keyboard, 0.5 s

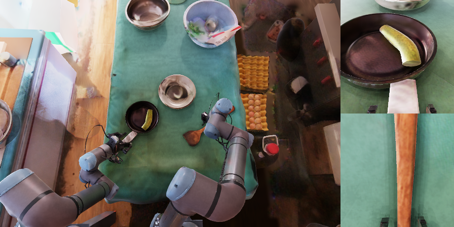R 231 1262 313, -13 99 -10, 58 -1 -81, 36. L -234 1247 240, 48 70 52, 73 0 -68, 57. Camera 1283, 1 95 30, 100 -1 0

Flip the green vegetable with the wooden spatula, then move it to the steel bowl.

R> f1 x36 L> d1 f1 w1 x40
